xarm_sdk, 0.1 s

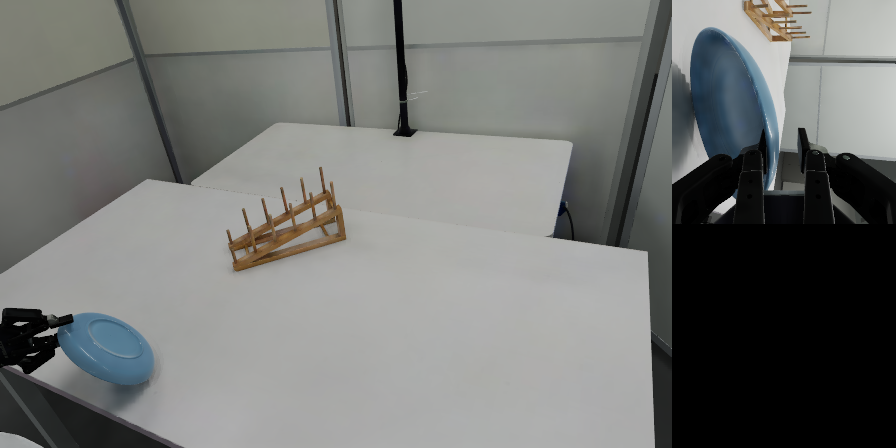R 256 201 162, 86 -48 -15, 13 -7 99, 29. Camera -11 -626 736, 69 49 -54, 50 -85 -13
arm.set_servo_cartesian([256.4, 200.6, 161.7, 98.6, 0.1, 60.7])
arm.set_gripper_position(278)

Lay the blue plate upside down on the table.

arm.set_servo_cartesian([224.2, 216.9, 129.6, 99.8, 0.0, 59.6])
arm.set_gripper_position(350)
